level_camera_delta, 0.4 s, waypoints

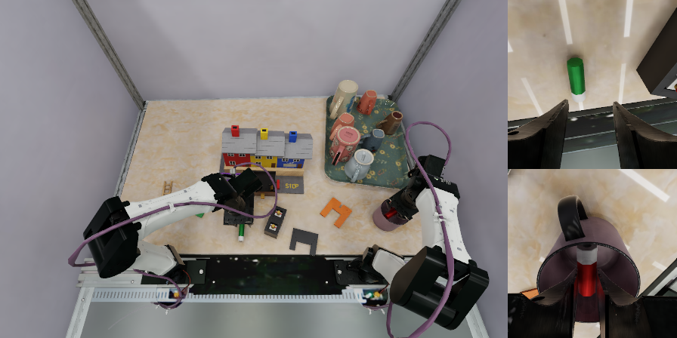R 430 784 284, 30 94 18, 49 1 -87, 18. L -62 798 251, 16 98 12, 99 -15 -5, 42. Camera 863, -3 87 50, 100 3 0

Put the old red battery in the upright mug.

R498506498498500501482 L500500500500500500501
